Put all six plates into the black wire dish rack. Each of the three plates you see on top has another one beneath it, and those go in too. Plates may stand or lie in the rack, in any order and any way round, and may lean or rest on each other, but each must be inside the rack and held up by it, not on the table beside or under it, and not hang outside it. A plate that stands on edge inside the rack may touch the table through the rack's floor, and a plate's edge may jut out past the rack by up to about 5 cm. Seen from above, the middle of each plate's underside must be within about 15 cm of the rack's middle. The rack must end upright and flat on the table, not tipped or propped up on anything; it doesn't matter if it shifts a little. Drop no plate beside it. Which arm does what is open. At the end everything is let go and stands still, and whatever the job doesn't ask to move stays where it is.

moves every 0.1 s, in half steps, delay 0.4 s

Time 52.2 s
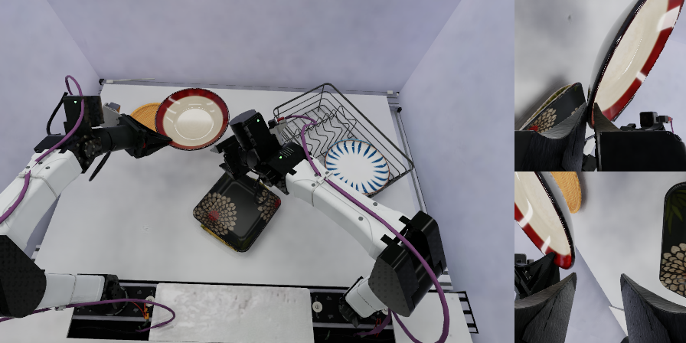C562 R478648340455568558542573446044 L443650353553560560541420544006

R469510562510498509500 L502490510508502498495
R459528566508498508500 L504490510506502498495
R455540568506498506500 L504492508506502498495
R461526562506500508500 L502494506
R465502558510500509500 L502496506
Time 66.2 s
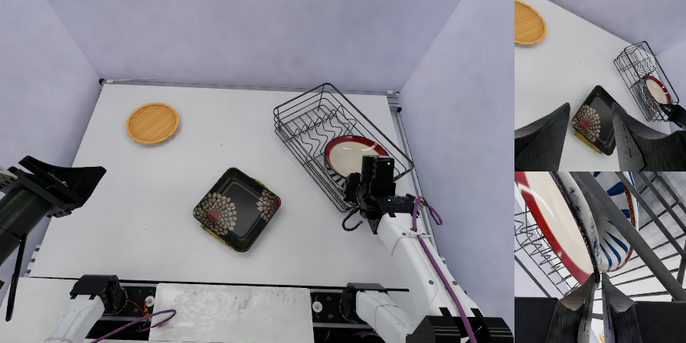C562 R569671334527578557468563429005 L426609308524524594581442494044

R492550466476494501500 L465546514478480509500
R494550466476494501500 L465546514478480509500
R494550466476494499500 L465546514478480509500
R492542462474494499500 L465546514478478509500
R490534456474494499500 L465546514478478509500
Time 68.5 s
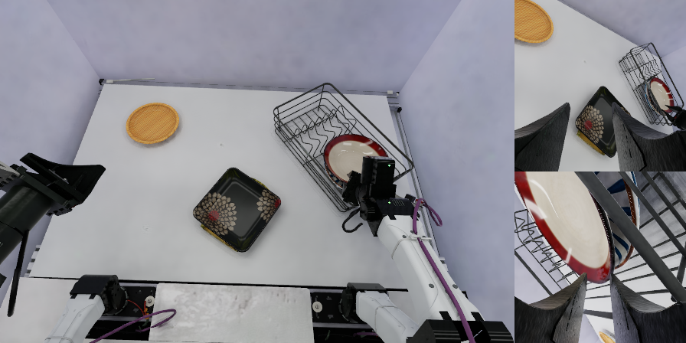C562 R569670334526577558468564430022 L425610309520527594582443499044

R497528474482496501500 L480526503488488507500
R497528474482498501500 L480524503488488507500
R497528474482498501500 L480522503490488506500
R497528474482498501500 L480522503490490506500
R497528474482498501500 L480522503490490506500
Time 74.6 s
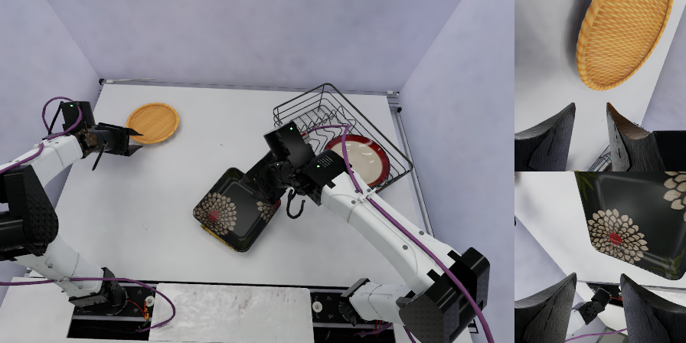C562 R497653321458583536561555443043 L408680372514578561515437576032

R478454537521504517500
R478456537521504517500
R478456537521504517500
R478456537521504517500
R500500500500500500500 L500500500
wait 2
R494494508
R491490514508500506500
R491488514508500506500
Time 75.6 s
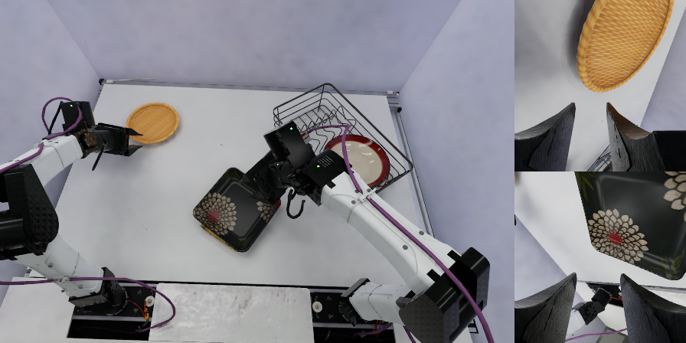C562 R497653320458584535561554442043 L408680372513578561515437577032

R491488514508500506500
R491488514508500506500 L502502498502500500500
R491488514508500506500 L504500496
R491488514508500506500 L504500496
R491488514508500506500 L504500496
R491490514508500506500 L502500496
R493492512506500504500 L504500496
R494494508 L504500496
R498498504 L502500496
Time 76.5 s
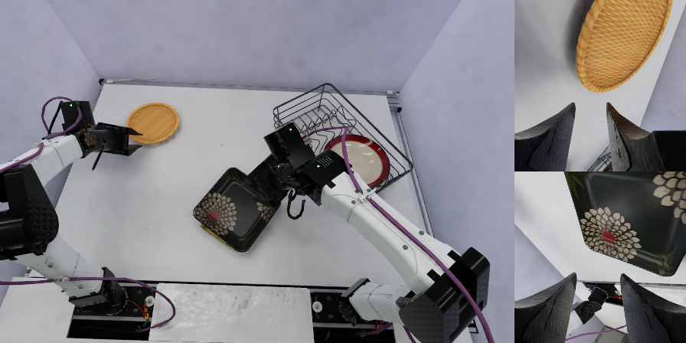C562 R498654319459585533562552441043 L408680373513578561515437576032

R498498502 L504502496
R498498502 L502500496
L502500496
L504500496
L504502496
L502502496
L502500496
L502500496
L502502496
L504500496
L502500496
L502502496
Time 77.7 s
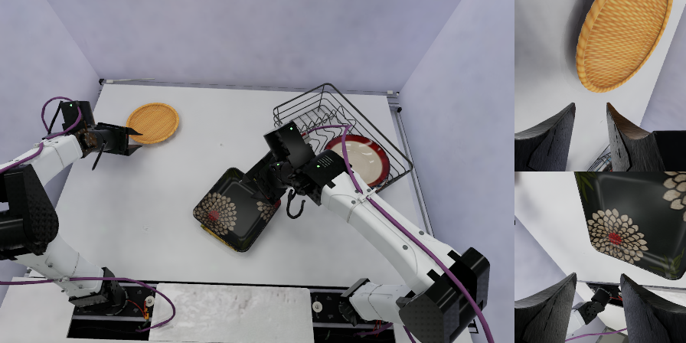C562 R497653321458583536561555443043 L408680373513578561514437576032

L502502496
L504500496
L502500496
L500514502
L498526508
L497542514
L497558518
L499562524
L501558528
L501540530
L504524534508500500500
L501504530508500500500
L501498524508500502500
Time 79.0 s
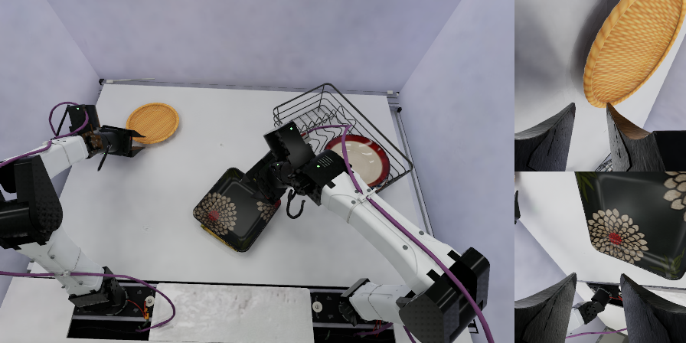C562 R497653321458583536561555443043 L407690375513579560514439578032

L501498514
L502498510
L502498508
L502498508
L502498508504500500468
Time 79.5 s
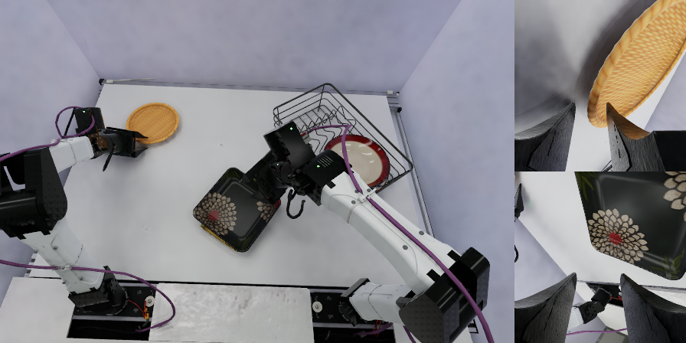C562 R497653321458583536561555443043 L407693378513578561513437577032

L504498508504500500468
L504498508504500500479
L504500506502502500491
L504500506502502500491
L504500506502502500491
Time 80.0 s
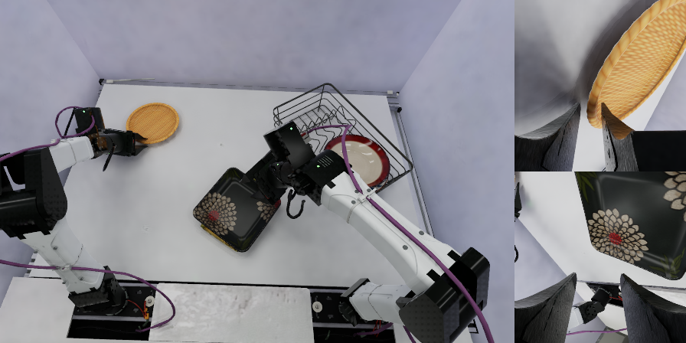C562 R497653321458583536561555443043 L406693379513578562513437577015

L504500506
L504500506
L504500506
L504500506
L504500504
L504500504
L504500502
L504500502
L504500502
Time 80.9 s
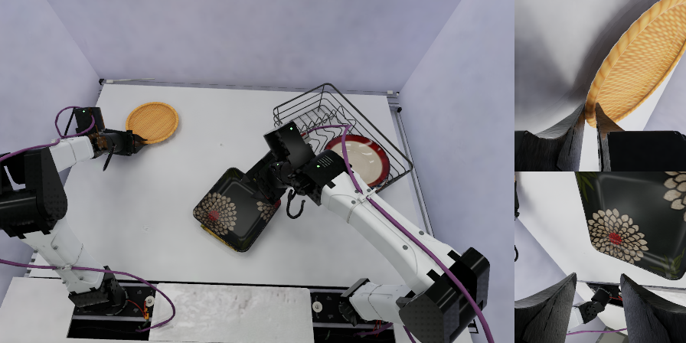C562 R497653321458583536561555443043 L406693379513577562512437576010

hold
L504500500
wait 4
L504488502502502502491
L502474506504502502491
L503452512508502502491
L499430516512502501491
L497408520516502501491
L497390522518500501491
L503358518522502501491
L509328514524504501491
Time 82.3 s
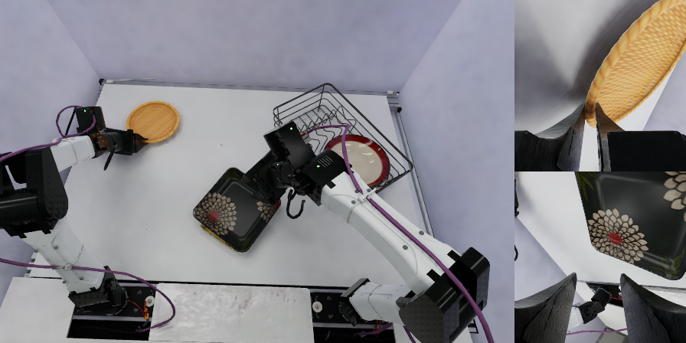C562 R497653321458583536561555443043 L407692380513577562513436576010

L533314484522516501491
L558314455518526501491
L590340417512538499491
L613366392508550500491
L626394378506556498491
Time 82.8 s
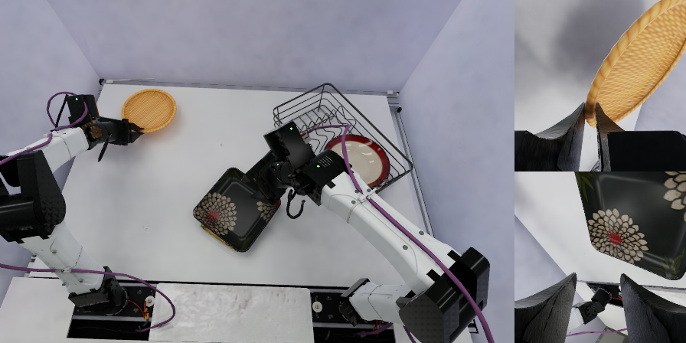C562 R497653321458583536561555443043 L406679384512573567514432572010

L632416367504560498491
L633442359502562496491
L633460353500564496491
L629480352496562496491
L623492354494560496491
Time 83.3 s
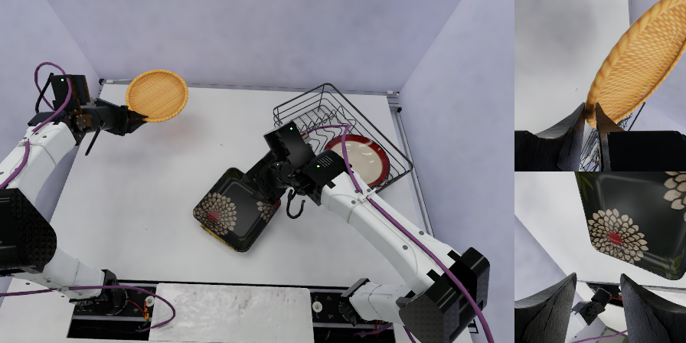C562 R497653321458583536561555443043 L425652371528567568531426560010

L604506369494554498491
L584516384492546498491
L552524413492532498491
L529530435492522498491
L512516455496514498491
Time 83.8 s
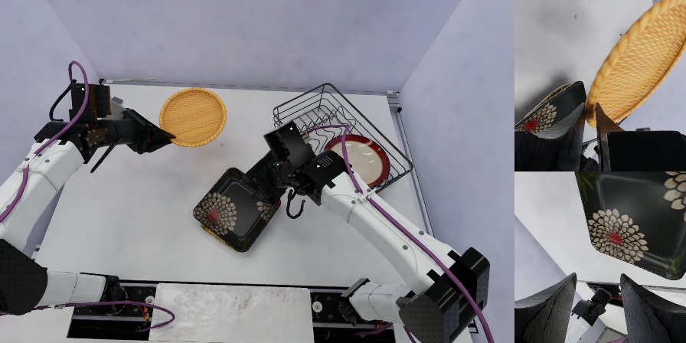C562 R497653321458583536561555443043 L450648349550568553550427547010

L504502466500510496491
L505490474502508496491
L505488476502508496491
L505488476502508496491
L503488476502508496491
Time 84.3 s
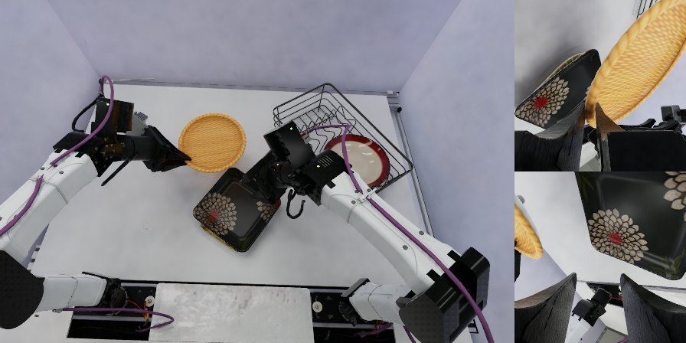C562 R497653321458583536561555443043 L456654340554572543556431545010

L503488476502508496491
L503488476502508494491
L503488476502508494491
L503488476502508494491
L503488476502508494491
L503488476502508496491
L503490478502506496491
L501492484
L499498488
L500500490
L500500492
L500498492
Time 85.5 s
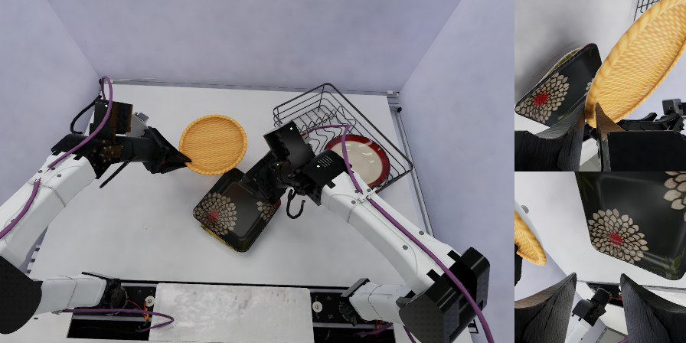C562 R497653321458583536561555443043 L457653338556571543557429542010

L500498492
L500498492
L500498492
L500498492
L500498492
L500500492
L500500496
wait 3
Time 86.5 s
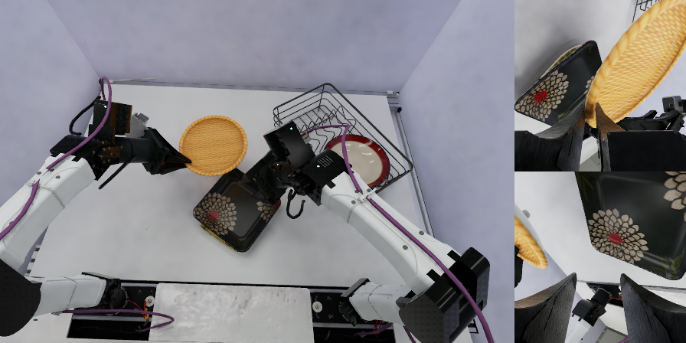C562 R497653321458583536561555443043 L457652337557570542557429542010

R495488512506502506500
R487476523513504511500
R483468531519504515500
R482462535521504517500
R487468527517504513500
R493476518510504509500
R498484510506504508500
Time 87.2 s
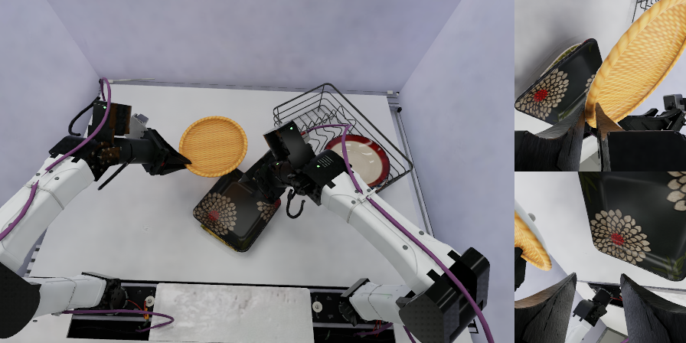C562 R496652322456582537560557444043 L457652337557570542557429542010

R500486508504504506500
R502488506504504506500
R502490506504504506500
R502490506504504504500
R504490504502504504500
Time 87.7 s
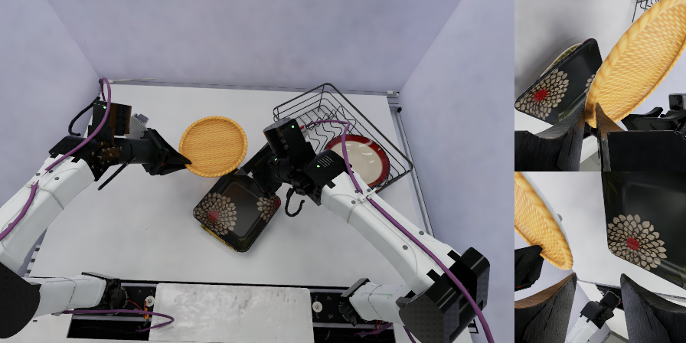C562 R494650325453577542557563448043 L457652337557570542557429542010

R504492504
R504492504
R504492504
R504492504
R504492504
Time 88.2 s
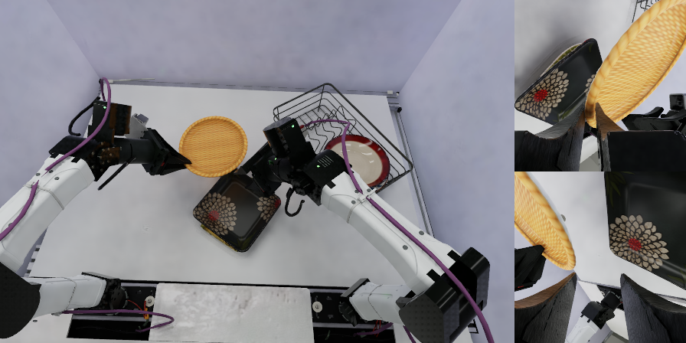C562 R493649325452577543557564448043 L457652337557570542557429542010

R504492502
R502492500
R502492500
R502494500
R502496500
R502496500
R502496500
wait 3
R506488502
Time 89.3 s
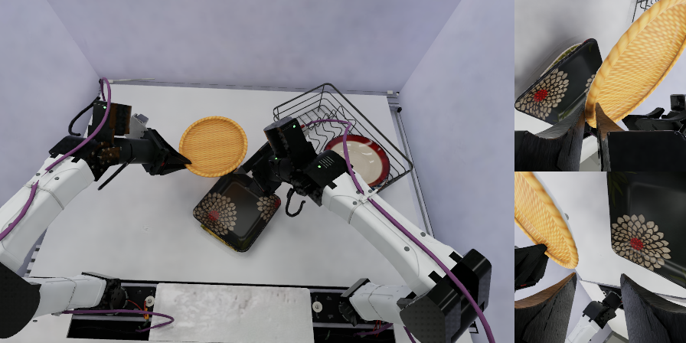C562 R493648325452576544556565449043 L457652337557570542557429542010

R508476502502500502500
R512458505
R516438509502500504500
R507454518
R495484522
R481526523
R473554527494496494500
R466568534496496494500
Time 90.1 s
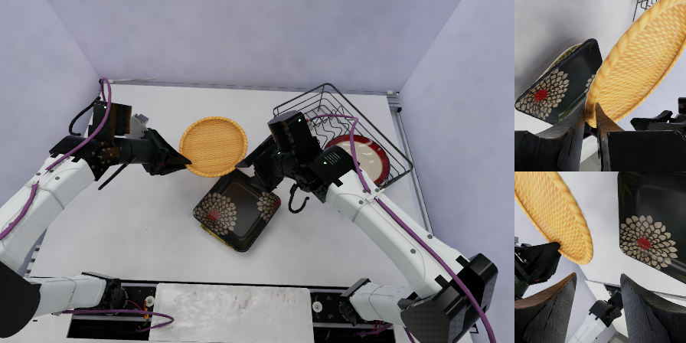C562 R494642327451573547553568449043 L457652337557571542557429542010

R460566538
R466556532
R469552524
R481542511
R488536505
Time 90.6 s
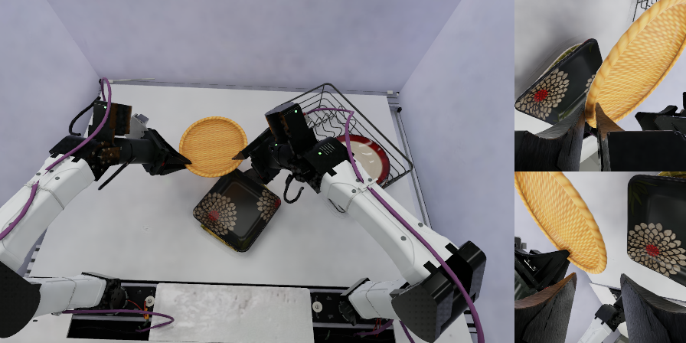C562 R492644332451573547553568449043 L457652337557571542557429542010

R492534500496500496500
R494536498494500494500
R496536498494500494500
R498538498492498494500
R498538498494500494460
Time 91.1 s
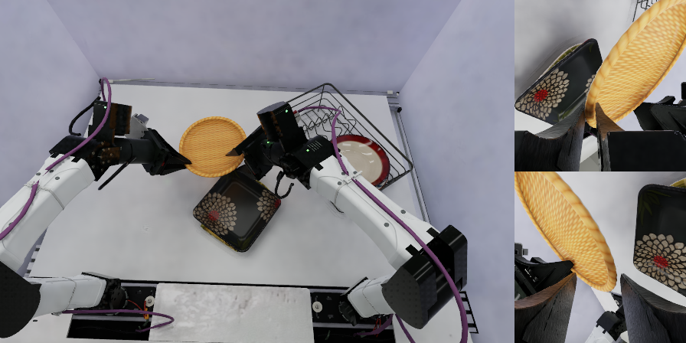C562 R488646336449571548552570451043 L457652337557571542557429542010

R498538498494500494460
R496532500494500494468
R488516505498498500491 L504502496
R488516505498498500491 L504502496
R488518505498498500491 L504502496
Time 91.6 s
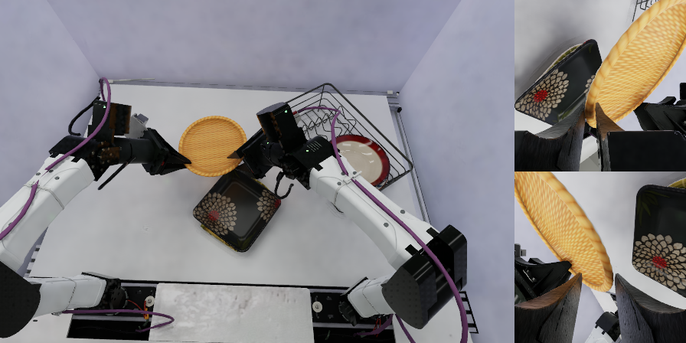C562 R489648336450573547553568450021 L456652337557570542556429542010

R488518507 L504502496
R488518507 L504502496
R488518507 L504502496
R488518507 L504502496
R488518507 L502502496
R488516507 L504502496
R490512504 L504500496
R492508502 L508496496
R494502500 L510494496500504496491
R494502500 L510494496500504494491
R494502500 L510494496500504494491
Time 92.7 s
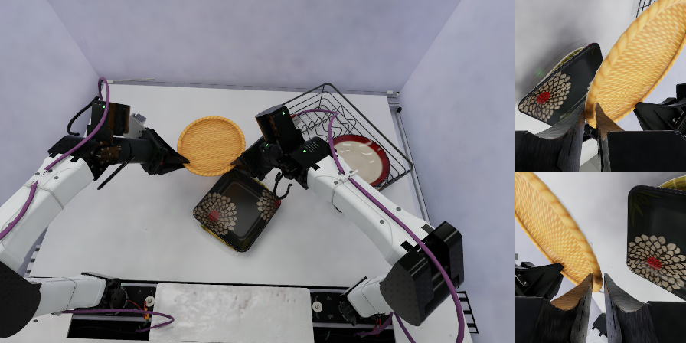C562 R488650336451574546554567449010 L455653338555572543557430543010

R494502500 L510494496500504494491
R494502500 L510494496500504494491
R494502500 L510494496500504494491
R496502500 L510494496500504494491
R496502500 L510494496500504494491
R496500500 L510494496500504494491
R496500500 L510494496500504496491
R490480504506498506491 L508498494
R486460509512498509491 L506504492498502498491
R481440513517498515491 L504508490496502498491
R479422517523498519491 L501512488494502500491
R479422517523498519491 L501512488494502500535
R479424517523498517491 L501512488494502500535
R479424517523498517491 L501512488494502500531
R492438510515500511491 L482518501494494506500
R502450506510500509491 L474522507496490510500
R504454504508500508491 L472522509497488512500
R506456504508500506491 L472524509497488512500
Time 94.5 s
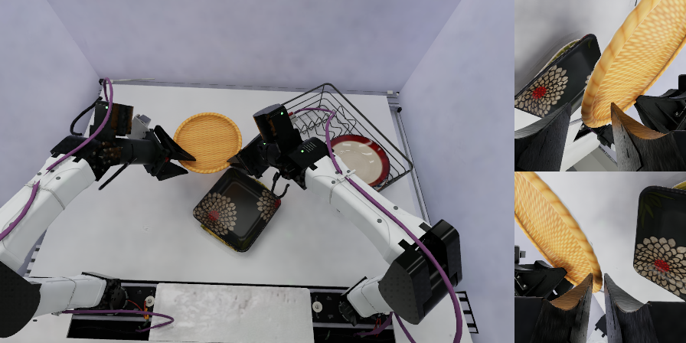C562 R486648337448571548552571452010 L459652336560570539557428541042

R518452491506500506491 L462512504497488512500
R529444481506500506491 L454502498497488512500
R561438477506512506491 L441484489499488512500
R591432472504522504491 L433466481501488514500
R631438478502542502491 L405440477519484529500
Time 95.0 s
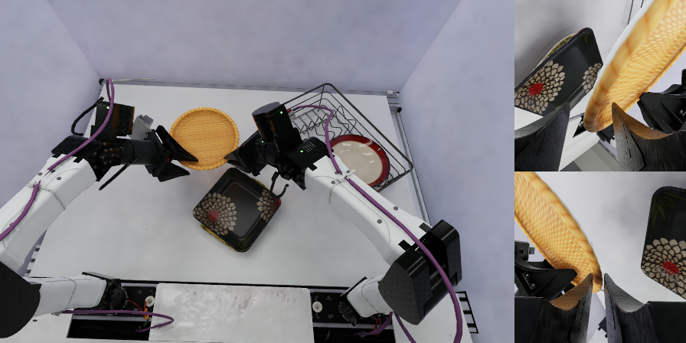C562 R484646338447568550551573454010 L460652335561569538556428540043

R664448492498560502491 L384424470536480542500
R689472509494578498491 L360424457551474558500
R705494522490590494491 L341432448557466569500
R695512510484586493491 L339436444562462577500
R684522501480582495491 L337444442562458579500
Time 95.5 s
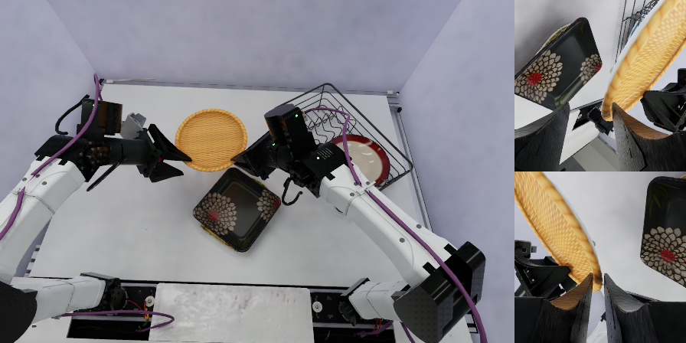C562 R491640333447567552546575452010 L456644331563567540556426537044

R684526499480582495491 L343460444552454576500
R686526497480584497491 L349474445542452572500
R682532491478582497491 L374496460525456559500
R679538485476582497491 L393508473512460547500
R669548478472576497491 L411516486504464536500
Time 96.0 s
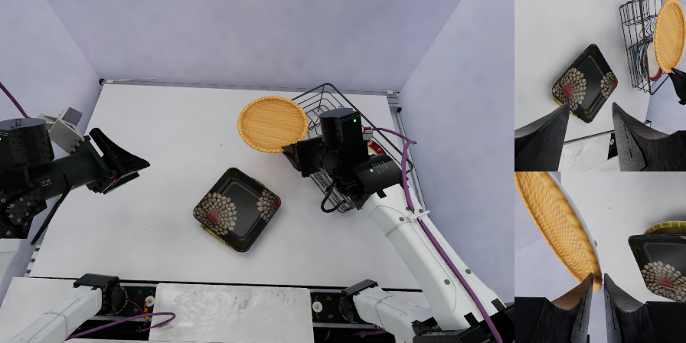C562 R523637339477569569517573433010 L437626319539556573573432513044

R657558472470572499491 L424516492501466530500
R631568468468560500491 L436516495499470524500
R606576465468550500491 L444514499499472520500
R572572460470534499491 L448516503497474516500
R548562458474524497491 L452518504495476514500
